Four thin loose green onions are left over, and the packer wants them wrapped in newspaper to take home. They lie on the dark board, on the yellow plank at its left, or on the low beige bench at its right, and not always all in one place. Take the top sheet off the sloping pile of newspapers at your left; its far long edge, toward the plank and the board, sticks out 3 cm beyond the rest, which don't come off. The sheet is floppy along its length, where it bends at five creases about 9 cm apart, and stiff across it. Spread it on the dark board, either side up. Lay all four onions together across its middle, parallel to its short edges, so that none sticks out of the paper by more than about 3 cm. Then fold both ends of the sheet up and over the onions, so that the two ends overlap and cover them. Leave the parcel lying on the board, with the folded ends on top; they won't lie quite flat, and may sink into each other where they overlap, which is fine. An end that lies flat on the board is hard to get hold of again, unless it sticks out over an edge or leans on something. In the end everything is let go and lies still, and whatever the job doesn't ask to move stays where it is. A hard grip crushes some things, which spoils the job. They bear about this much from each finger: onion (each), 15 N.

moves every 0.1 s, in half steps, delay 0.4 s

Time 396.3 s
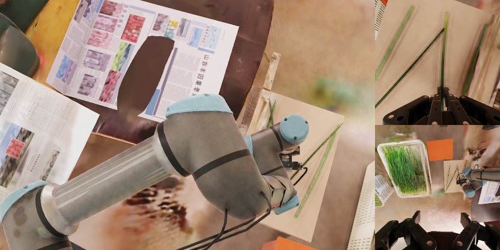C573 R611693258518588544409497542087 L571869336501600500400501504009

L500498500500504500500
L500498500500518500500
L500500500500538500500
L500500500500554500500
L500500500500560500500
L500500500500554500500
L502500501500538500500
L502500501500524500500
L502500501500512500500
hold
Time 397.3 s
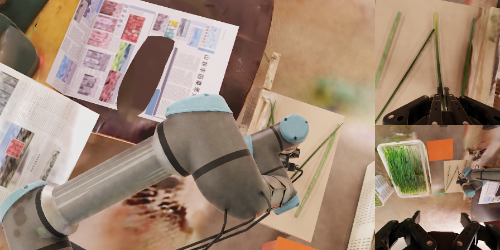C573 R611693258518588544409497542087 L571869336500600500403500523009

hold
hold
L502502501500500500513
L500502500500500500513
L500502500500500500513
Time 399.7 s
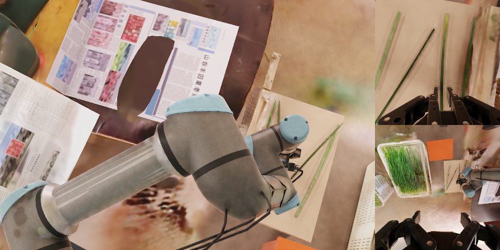C573 R611693258518588544409497542087 L571870336501600500402501520022

L500500500500500500495
hold
hold
hold
hold
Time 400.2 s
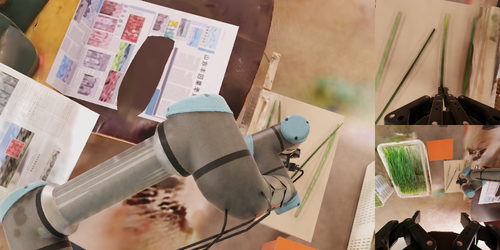C573 R611693258518588544409497542087 L571869336500600500402501520006

hold
L500474507
L500406521
L495320536
L485244547
L484278539
L471272534
L469312526
L476364518
L482410511
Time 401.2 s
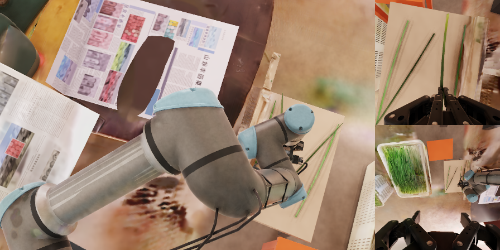C573 R611693258518588544409497542087 L571853339500600500402500520006

L490450506
L496474502
L499486502
L502490501
L502494501
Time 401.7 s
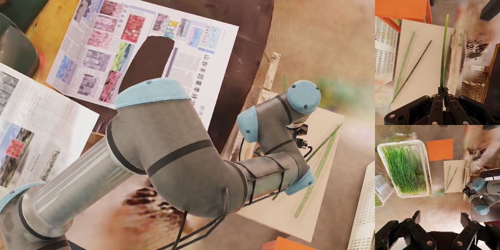C573 R611693258518588544409497542087 L567828343500600500402500520006

hold
hold
hold
hold
hold
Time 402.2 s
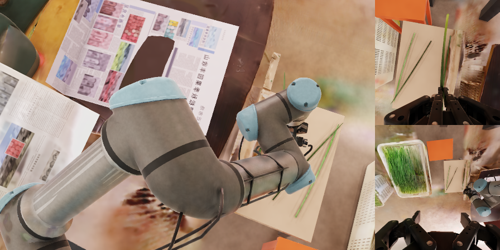C573 R611693258518588544409497542087 L567825343500600500402500520006

L488504516
L453508561
L397516623
L328524690
L345524665
L286530700
L334524649
L267530680
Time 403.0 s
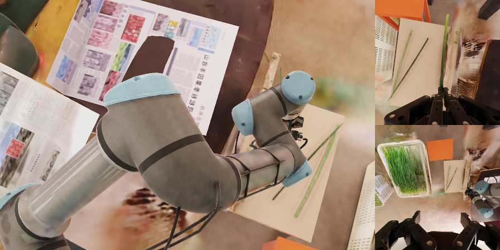C573 R611693258518588544409497542087 L562825350501600500402501520006

L315524636
L248530662
L302524619
L238530635
L296524597
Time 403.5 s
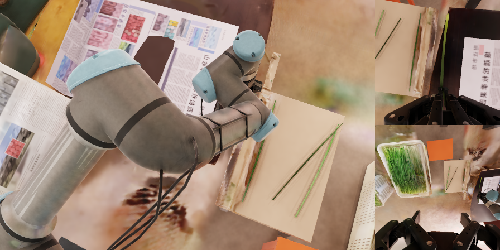C573 R611693258518588544409497542087 L534829377501600500402501520006

L247528603
L306524573
L274526573
L275526562
L301522549
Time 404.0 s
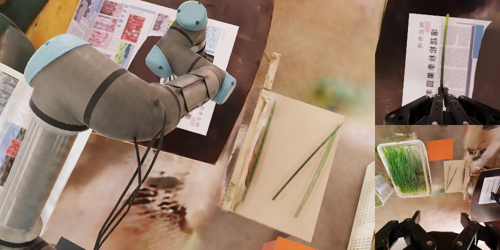C573 R611693258518588544409497542087 L500832397501600500402501520006

L355518532
L409512517
L451508509
L477506503
L488506500
